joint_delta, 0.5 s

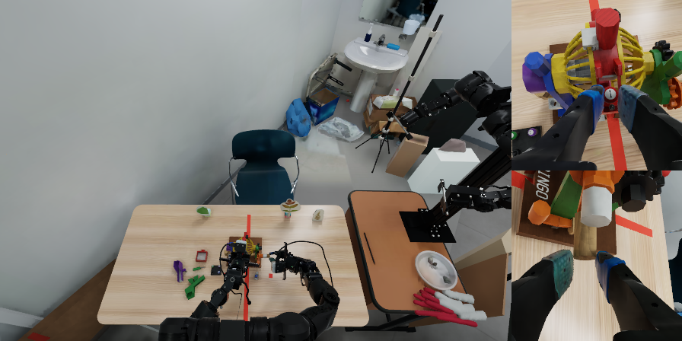R joints 37 41 -69 50 -12 10 41, 350 -128 97, 45 74 -50, 76 -4 64, 15. L joints -11 -4 39 99 2 30 59, 341 -3 177, 75 -12 -65, -17 -98 -2, 11. Camera -68 -62 1273, 62 0 -78, -1 -100 -1

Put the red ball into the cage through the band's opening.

R500500500500500500500485 L496502496490491495491489
